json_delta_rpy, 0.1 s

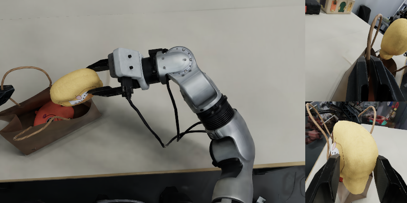R 308 74 224, -9 98 -19, 99 11 5, 34. L 298 234 203, 54 -83 -14, -72 -54 44, 3. Camera 91 -37 936, 24 -1 -97, -3 -100 0

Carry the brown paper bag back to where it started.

{"right": {"grip": 0.00}, "left": {"grip": 0.00}}
